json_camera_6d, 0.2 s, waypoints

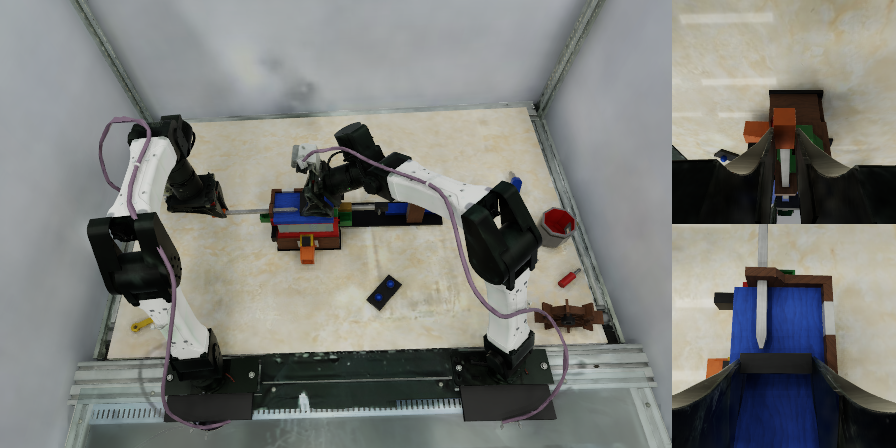R -70 -49 963, -87 24 43, 0 -87 49, 50. L -261 -28 971, 9 51 86, -2 -86 51, 14. Camera 963, -4 -51 -86
{"right": {"position": [-0.070, -0.049, 0.963], "rotation": [-0.491, -0.427, -0.760, 0.005, -0.873, 0.487], "gripper": 0.050}, "left": {"position": [-0.261, -0.028, 0.971], "rotation": [-0.995, 0.062, 0.072, -0.016, -0.860, 0.510], "gripper": 0.014}}

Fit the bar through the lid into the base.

{"right": {"position": [-0.069, -0.048, 0.963], "rotation": [-0.518, -0.433, -0.738, 0.047, -0.875, 0.481], "gripper": 0.010}, "left": {"position": [-0.249, -0.029, 0.970], "rotation": [-0.996, 0.055, 0.067, -0.015, -0.870, 0.493], "gripper": 0.000}}
